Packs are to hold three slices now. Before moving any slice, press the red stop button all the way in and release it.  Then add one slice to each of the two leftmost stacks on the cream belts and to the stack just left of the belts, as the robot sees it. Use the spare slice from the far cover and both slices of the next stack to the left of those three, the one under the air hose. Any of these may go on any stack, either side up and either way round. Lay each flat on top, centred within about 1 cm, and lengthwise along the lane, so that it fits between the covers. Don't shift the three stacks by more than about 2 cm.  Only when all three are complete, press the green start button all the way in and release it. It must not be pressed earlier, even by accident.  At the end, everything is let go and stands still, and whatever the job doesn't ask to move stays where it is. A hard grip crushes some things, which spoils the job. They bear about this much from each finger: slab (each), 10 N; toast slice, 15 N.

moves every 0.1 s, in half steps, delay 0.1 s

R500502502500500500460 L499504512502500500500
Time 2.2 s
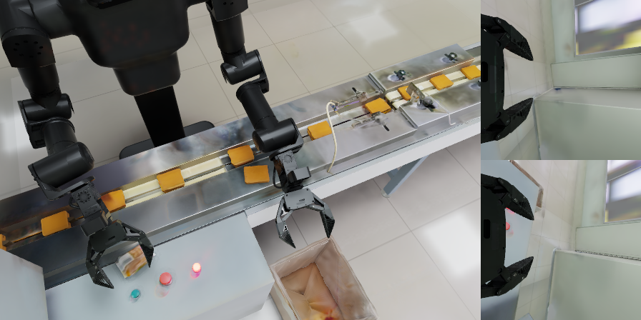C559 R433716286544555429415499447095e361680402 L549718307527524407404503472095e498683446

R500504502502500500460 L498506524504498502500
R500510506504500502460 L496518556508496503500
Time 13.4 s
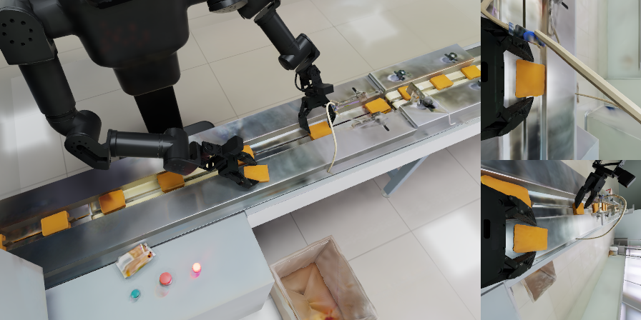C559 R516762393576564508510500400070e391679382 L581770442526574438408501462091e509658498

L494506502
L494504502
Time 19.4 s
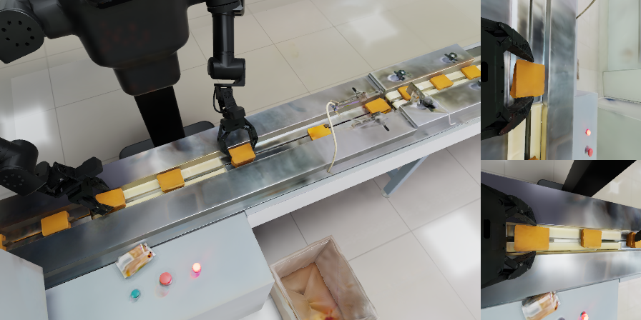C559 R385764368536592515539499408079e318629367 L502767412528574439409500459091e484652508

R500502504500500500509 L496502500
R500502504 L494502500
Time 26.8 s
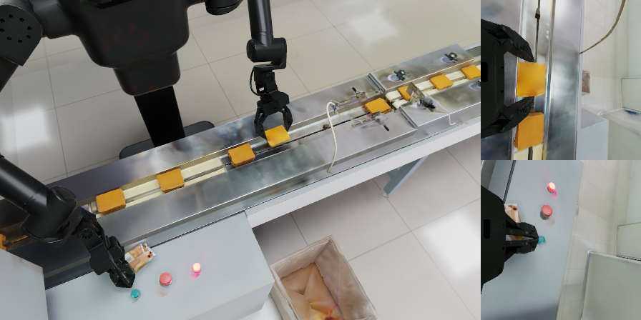C559 R414762295529585456417500445000e339653359 L531760429524586456410502456087e506638512

L363480440519500515500
L367484429519502513500
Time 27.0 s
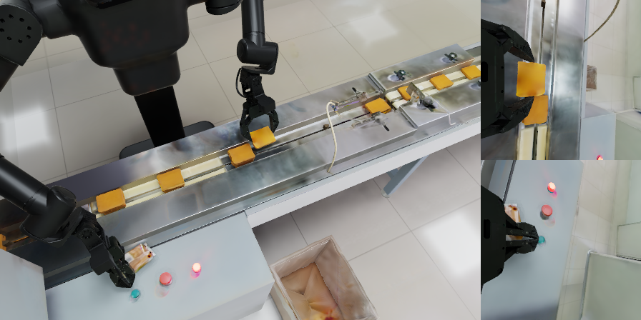C559 R414762295529585456417500445000e339653359 L520758427521590462410502455087e504639512

L366488427517502513500
L366492423515500513500
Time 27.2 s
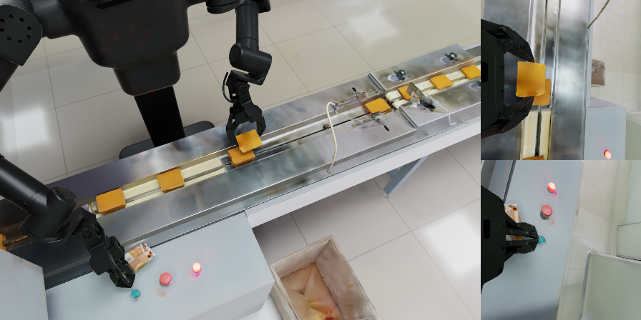C559 R414762295529585456417500445000e339653359 L507757422517594470410503456087e501647509

L368496423515500513500
L366504423513500511500
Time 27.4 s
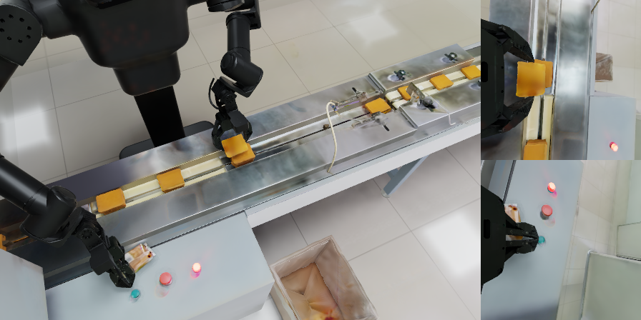C559 R414762295529585456417500445000e339653359 L490757415512597479410502456087e492660500

L368510427509500509500
L377510441507500510500
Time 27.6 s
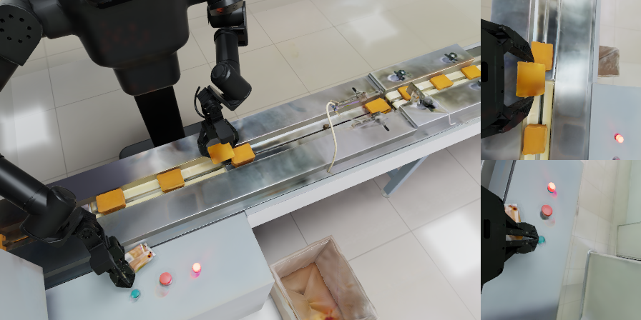C559 R414762295529585456417500445000e339653359 L477758408510598484410502456087e483668492

L398510451506500506500e467536436
L431508467506500504500e501526454
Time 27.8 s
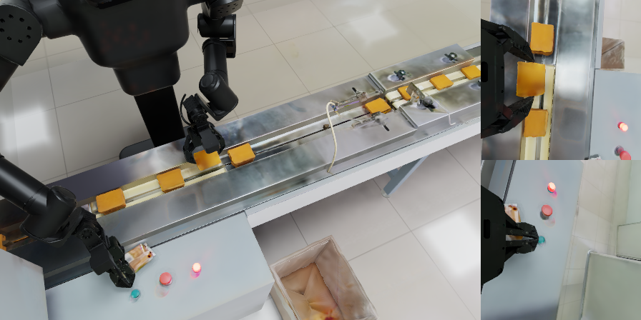C559 R414762295529585456417500445000e339653359 L466759403507599487411501455087e476673485

L456508477
L481504489
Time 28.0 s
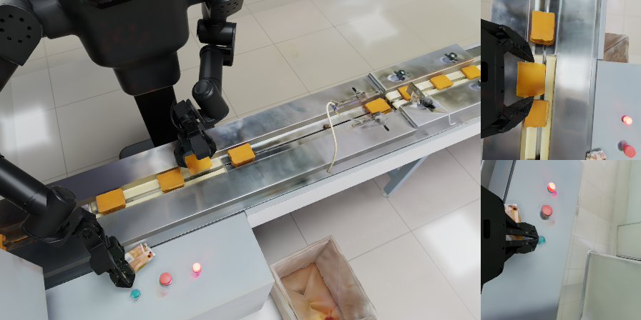C559 R414762295529585456417500445000e339653359 L459759400506599489410501456087e476675481

L492502497
hold
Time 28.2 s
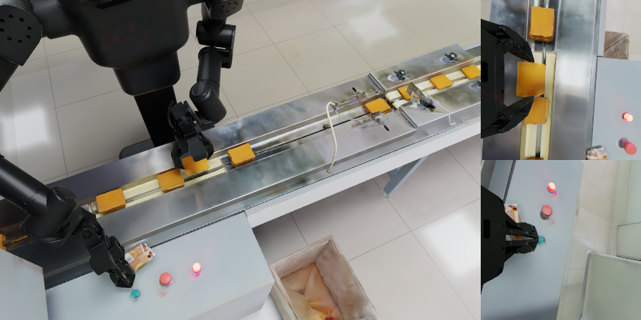C559 R414762295529585456417500445000e339653359 L458759399506599489410500456087e475675480

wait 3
L487502493
L475502486500502502500
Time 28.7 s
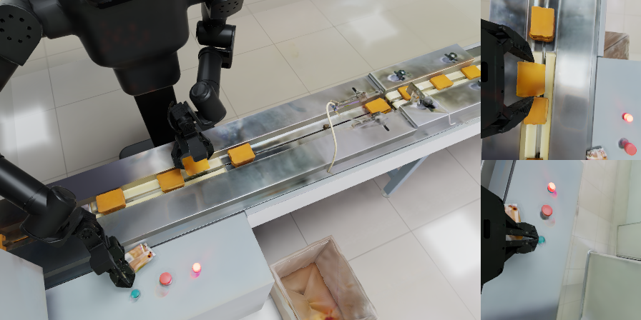C559 R414762295529585456417500445000e339653359 L457760399506599489410501456087e475676479

L440502468500504502500e495516462
L417504454e488520445
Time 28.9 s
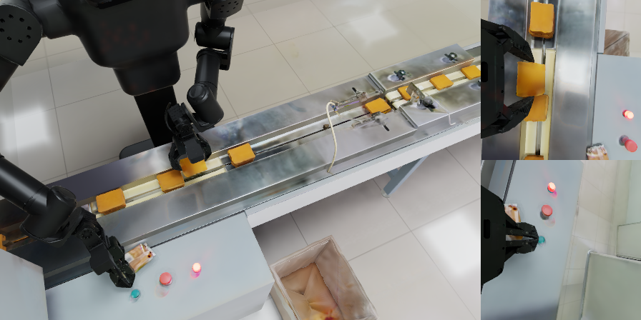C559 R414762295529585456417500445000e339653359 L454760397506599489410501456087e474677477

L404504449498506502500
L412504452498506500500
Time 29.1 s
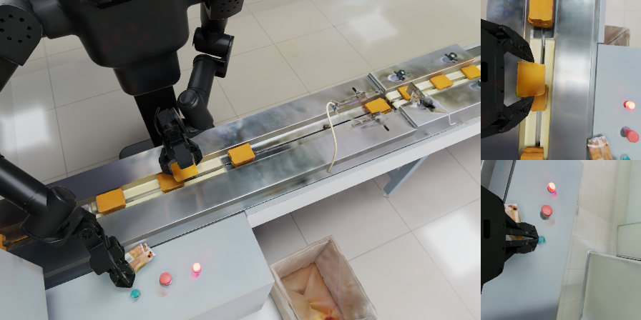C559 R414762295529585456417500445000e339653359 L445761393506599489410500457087e473678471

L442510468
L467518480e517514463
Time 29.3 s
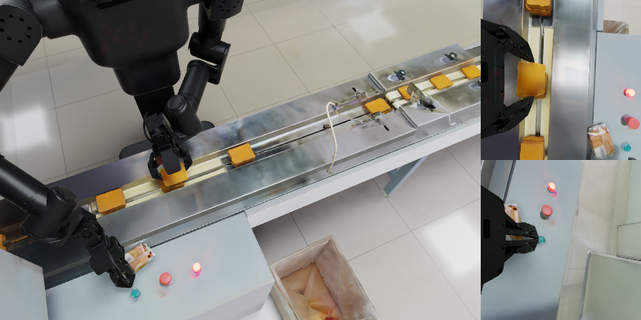C559 R414762295529585456417500445000e339653359 L439761389506599489409500458087e470679467

L488526495e528512476
L498528504
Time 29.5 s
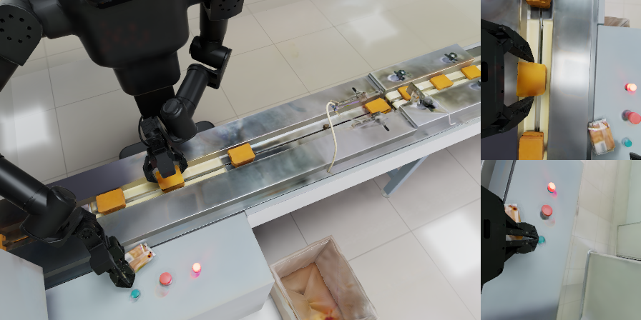C559 R414762295529585456417500445000e339653359 L434763387505599488409500458087e472681463

L499526508
L501526510
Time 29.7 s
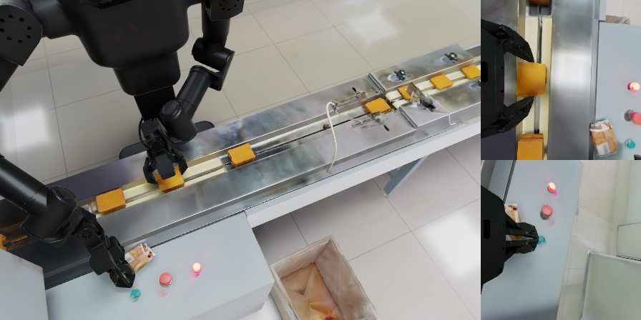C559 R414762295529585456417500445000e339653359 L434765387505599488409500459087e473681462

L502516506502502500507e529506486
L504508504502502500507e533508484
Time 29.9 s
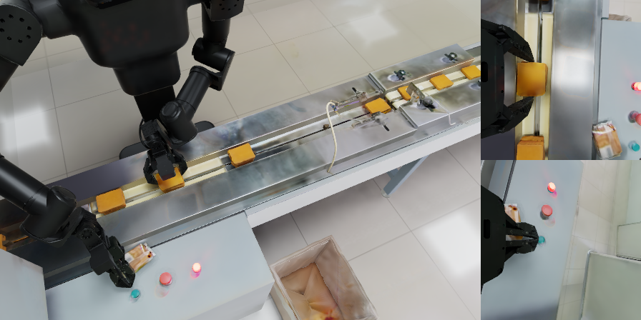C559 R414762295529585456417500445000e339653359 L433768388505599488409500459087e474681462

L506502498500502498506
hold
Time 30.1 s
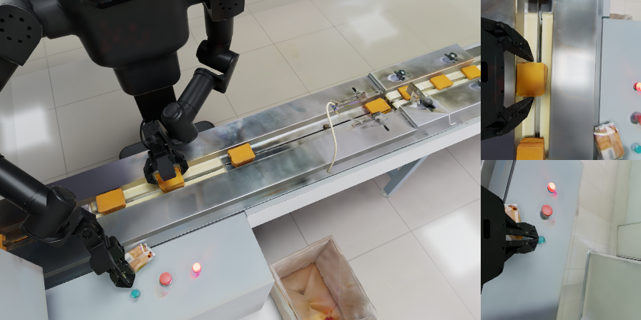C559 R414762295529585456417500445000e339653359 L434768388505599489409500459092e477682460

hold
hold
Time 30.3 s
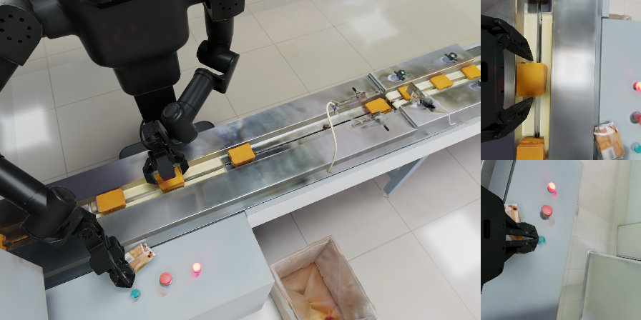C559 R414762295529585456417500445000e339653359 L434768388505599489409500460094e478682460

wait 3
R503508492 L500490502
R507514483 L500480502
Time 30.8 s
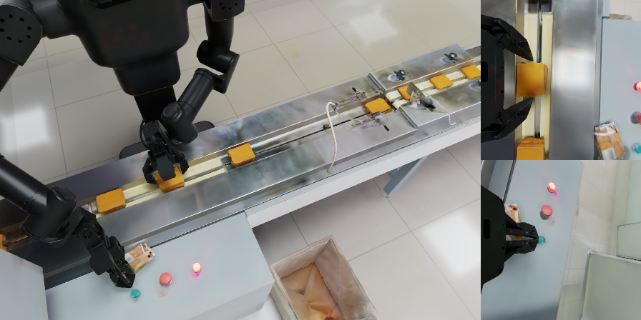C559 R414763295529585456417500445000e339653359 L434768388505599489409500459094e478682460

R511522481 L510466503
R511526483 L523460506e533500512
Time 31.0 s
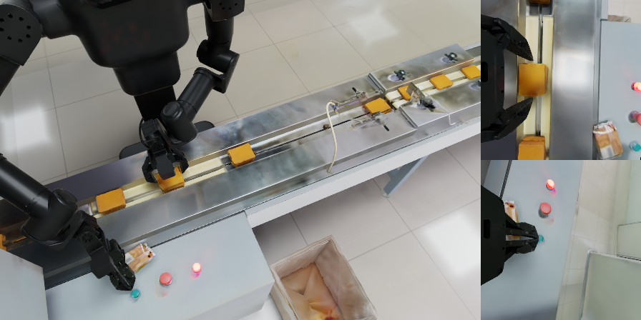C559 R414764293529585456416500445000e340654358 L434767388505599489409500459094e477682460

R507526491 L543460507e547500515
R504520500 L557460506
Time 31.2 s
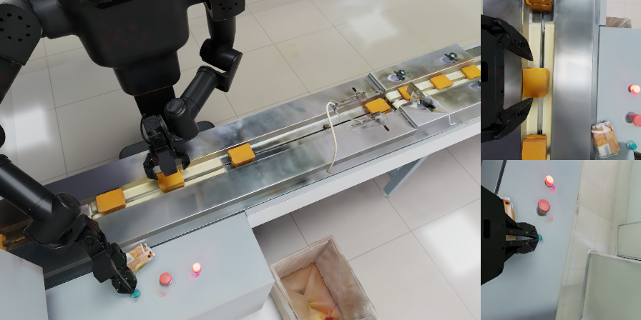C559 R415767291529585456417500445000e343655358 L437762390505599490409500459094e481682462

R502518504 L548470505
R500518506 L532480504
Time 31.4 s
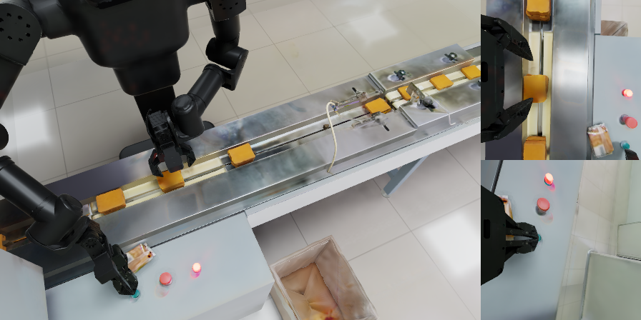C559 R415768291529585456416500445000e345656358 L442758390505599489409500460094e485682464

R499514508 L514490503
R497512512 L506496500
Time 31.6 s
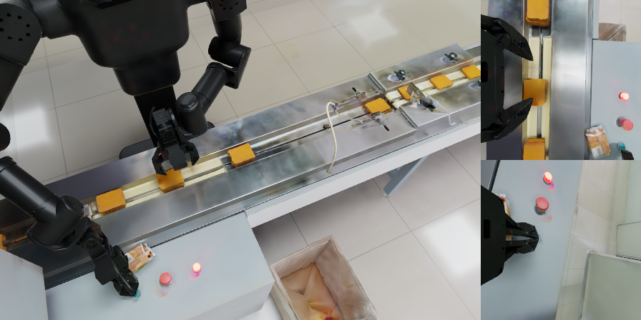C559 R416769290530584455416500445000e345657358 L445756391505599489409500460094e487682465

R497512512
R497512512
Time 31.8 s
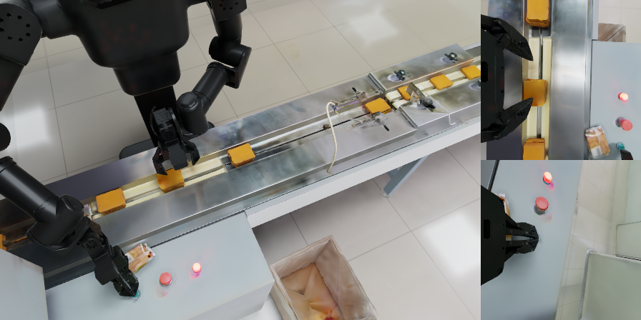C559 R416769290530584455416500445000e345657358 L445756391505599489409500460094e487682465

R497512512
R497512514
R497512514
R497512514
R497500512
R497488512
R495466514500500502540
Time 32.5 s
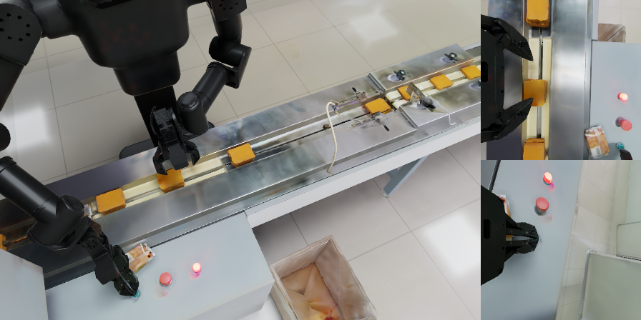C559 R416768291530585456416500445000e345657358 L445756391505599489409500460094e487682465

R493450513500500502540
R491446515500500500540
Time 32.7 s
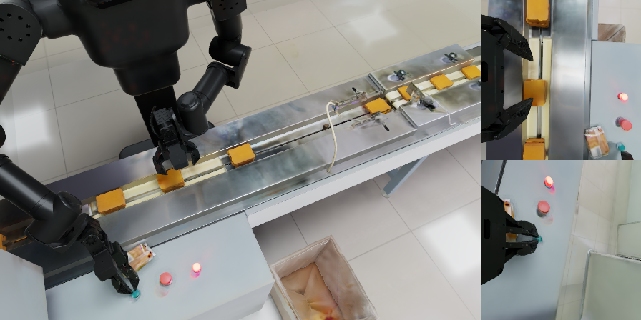C559 R415765293529585456416500445017e342655358 L445756391505599489409500460094e487682465

R489446513498500500540
R489460515500500500540
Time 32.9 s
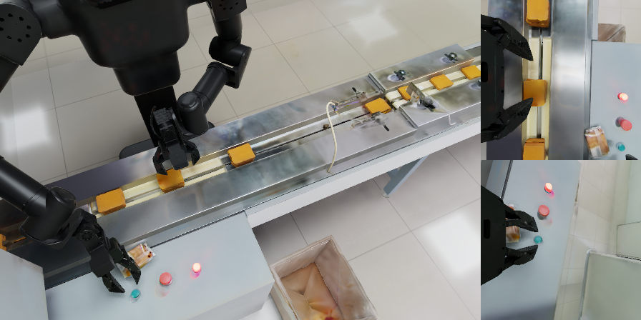C559 R415760293529585456416500445038e340652358 L445756391505599489409500460094e487682465

R493468511500500500540
R494482504500500500532
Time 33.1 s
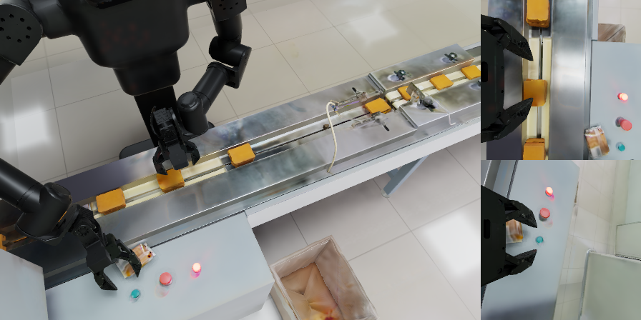C559 R414755295529585456416500445069e336649358 L445756391505599489409500460094e487682465

R498494502500498500519
R498500502500498500509
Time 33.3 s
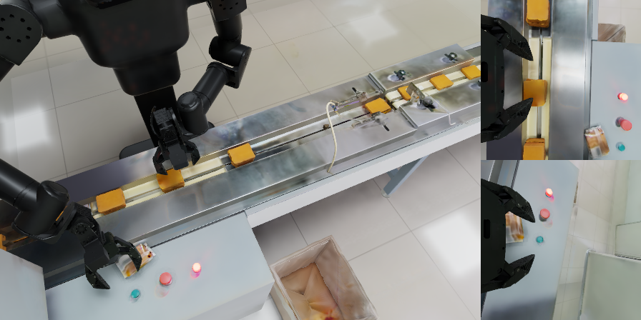C559 R414754295529585456416500445089e335648358 L445756391505599489409500460094e487682465

hold
hold
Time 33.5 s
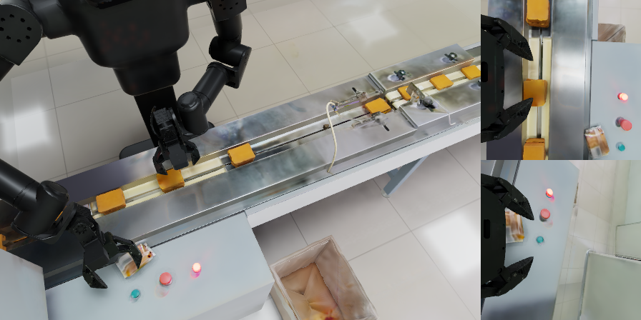C559 R414754295529585456417500445095e335648358 L445756391505599489409500460094e487682465

hold
hold
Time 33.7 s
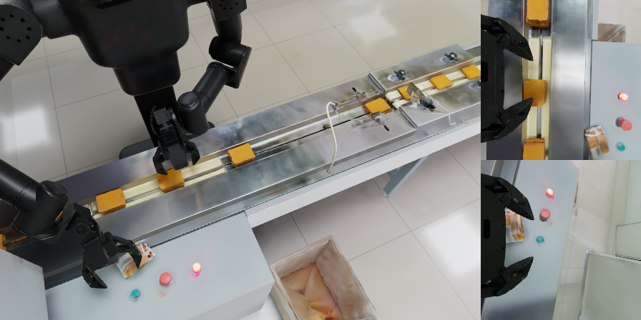C559 R414754295529585456417500445095e335648358 L445756391505599489409500460094e487682465

hold
hold
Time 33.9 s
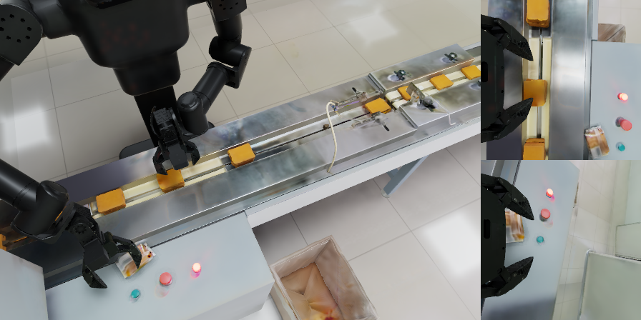C559 R413754296529585456417500445095e335648358 L445756391505599489409500460094e487682465

hold
hold
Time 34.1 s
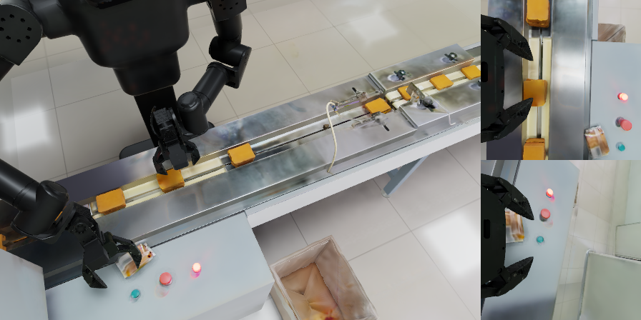C559 R413754296529585456417500445095e335648358 L445756391505599489409500460094e487682465

hold
hold
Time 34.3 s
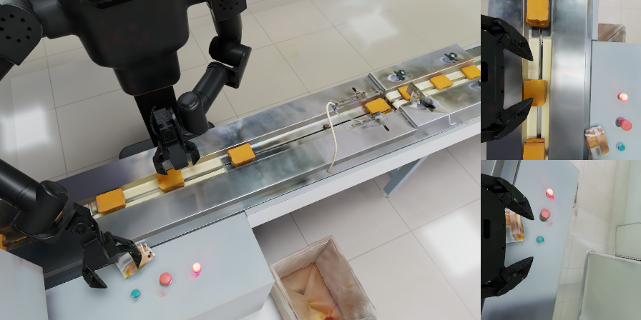C559 R414754296529585456417500445095e335648358 L445756391505599489409500460094e487682465

hold
hold
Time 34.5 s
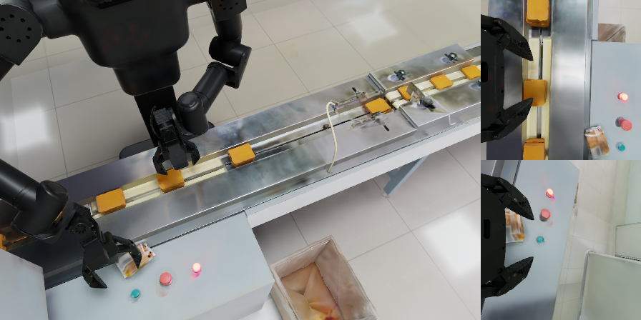C559 R414754296529585456417500445095e335648358 L445756391505599489409500460094e487682465

hold
hold
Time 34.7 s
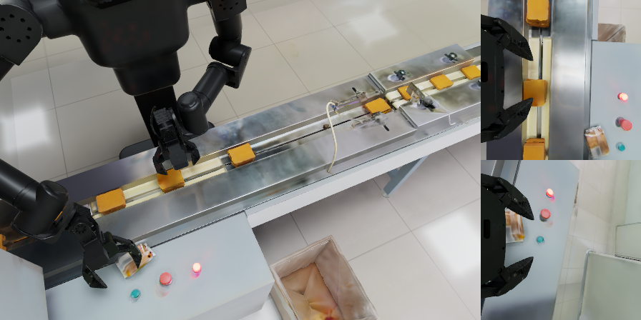C559 R414754296529585456417500445095e335648358 L445756391505599489409500460094e487682465

done
